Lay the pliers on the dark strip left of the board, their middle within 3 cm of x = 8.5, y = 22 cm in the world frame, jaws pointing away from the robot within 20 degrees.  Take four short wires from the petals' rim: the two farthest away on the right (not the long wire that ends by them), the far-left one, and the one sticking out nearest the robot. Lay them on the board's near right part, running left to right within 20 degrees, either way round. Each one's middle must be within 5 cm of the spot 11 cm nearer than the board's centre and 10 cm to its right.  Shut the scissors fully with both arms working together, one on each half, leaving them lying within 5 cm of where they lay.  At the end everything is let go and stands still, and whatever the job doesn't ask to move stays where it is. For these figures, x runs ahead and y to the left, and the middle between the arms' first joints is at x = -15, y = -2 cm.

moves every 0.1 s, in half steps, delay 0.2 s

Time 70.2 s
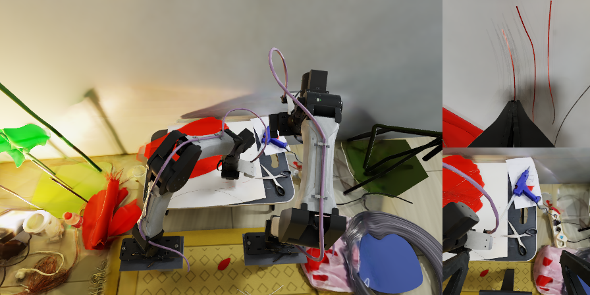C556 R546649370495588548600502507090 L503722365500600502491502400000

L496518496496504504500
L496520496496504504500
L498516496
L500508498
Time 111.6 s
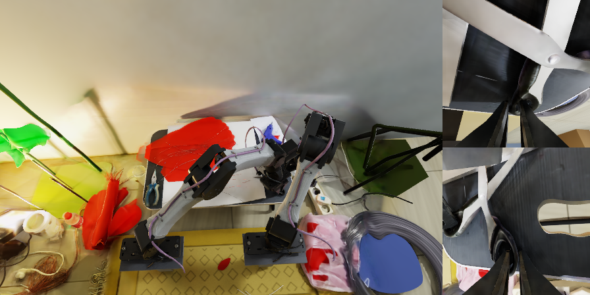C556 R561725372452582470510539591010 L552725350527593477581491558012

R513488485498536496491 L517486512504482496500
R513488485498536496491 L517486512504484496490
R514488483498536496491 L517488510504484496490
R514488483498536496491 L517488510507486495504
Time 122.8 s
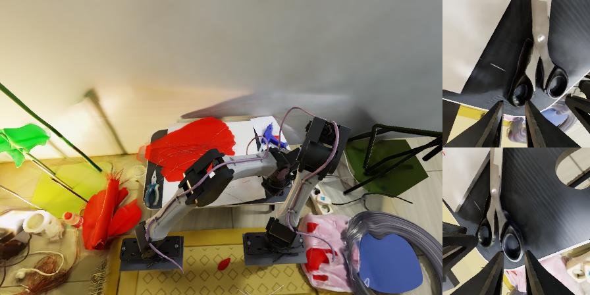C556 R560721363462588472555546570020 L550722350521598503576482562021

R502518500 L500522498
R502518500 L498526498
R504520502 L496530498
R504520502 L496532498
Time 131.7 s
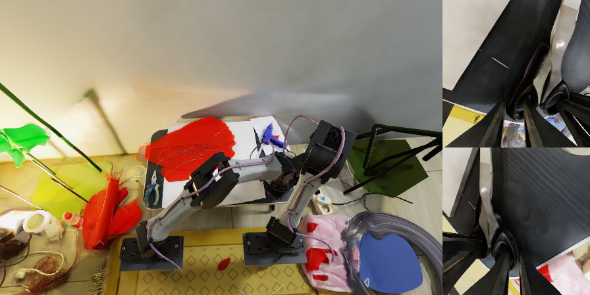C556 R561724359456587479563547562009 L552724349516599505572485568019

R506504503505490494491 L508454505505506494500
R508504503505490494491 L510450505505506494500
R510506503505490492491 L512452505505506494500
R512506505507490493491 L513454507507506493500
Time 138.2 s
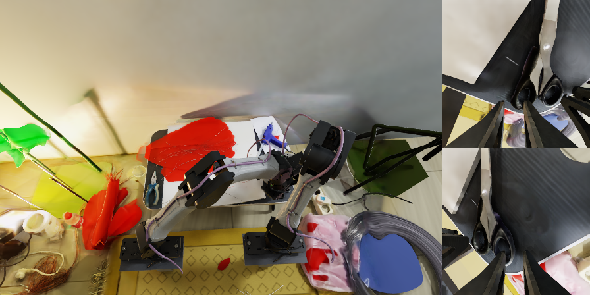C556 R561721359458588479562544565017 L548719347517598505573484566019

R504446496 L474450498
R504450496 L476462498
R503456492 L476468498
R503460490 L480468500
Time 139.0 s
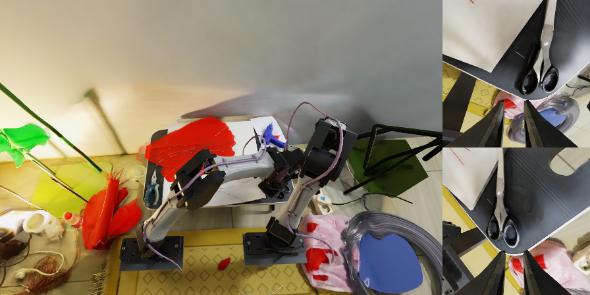C556 R563712362458588479562545565017 L545713346517598505573484566019

R505470492 L484468503
R503476490 L484470503
R501482488 L486470503
R501484488 L486470503
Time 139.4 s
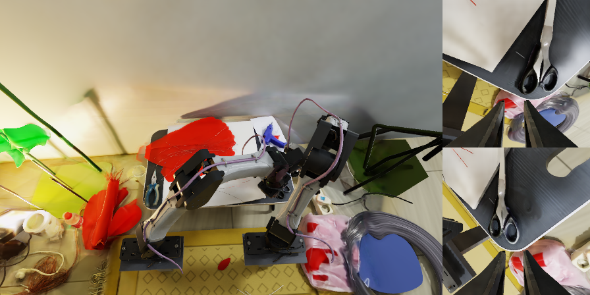C556 R564710362458588479562545565017 L545713346517598505573484566019

R503484490 L492472503
R503486492 L496482502
R503492494 L496498500
R502498496 L496508500
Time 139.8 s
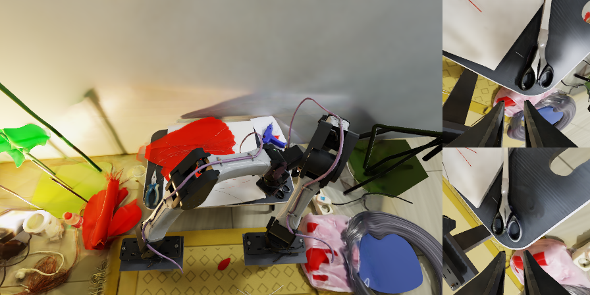C556 R564708361457588479562545565017 L543708347520598507573481566019

L498508500
hold
hold
hold
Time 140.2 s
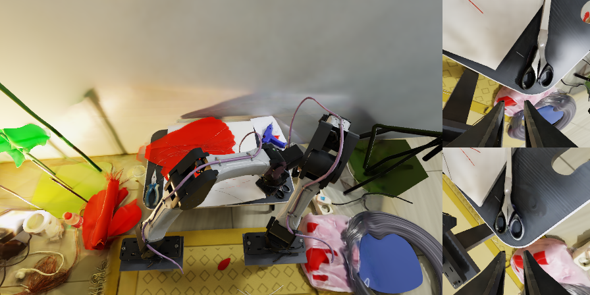C556 R564707361457588479561545565017 L543708346519598506573482566019

hold
hold
hold
hold
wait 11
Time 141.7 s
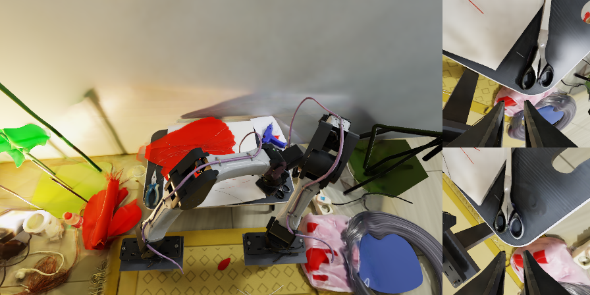C556 R564707361458588479561545565017 L543709346519598506573482566019

hold
hold
hold
hold
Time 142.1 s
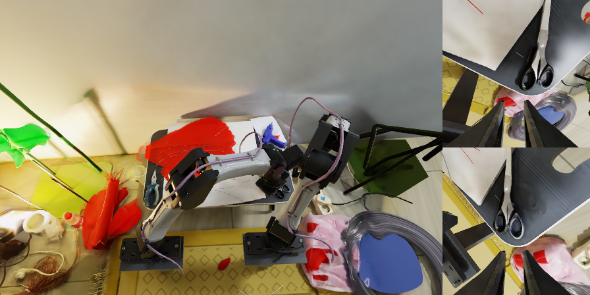C556 R564707361458588479561545565017 L543709346519598506573482566019

done
